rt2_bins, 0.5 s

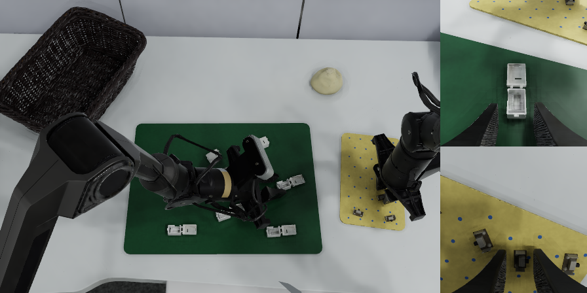R 273 -304 21, 1 -1 -100, -96 -27 -1, 23. L 287 -97 19, 27 -77 -58, -94 -33 -1, 29. Camera -120 -2 866, 50 1 -86, 1 -100 -1

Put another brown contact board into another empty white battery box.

0 127 128 127 128 129 129 201 128 128 128 128 128 128 177
